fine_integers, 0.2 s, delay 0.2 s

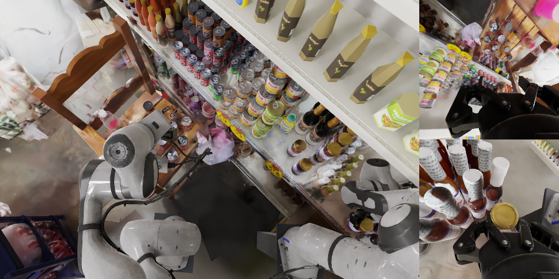R 102 -531 200, -62 -22 -75, -42 90 9, 58. L 355 333 525, 48 0 -88, 3 100 2, 89. Camera 72 133 1335, 30 2 -95, 8 -100 0
10179,-53051,20000,5650,-23565,890,5829,35470,33251,52460,481,26371,153,8880

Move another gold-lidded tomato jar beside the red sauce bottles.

10326,-53000,20163,5632,-23546,907,7796,35472,33250,52465,481,26370,153,8880
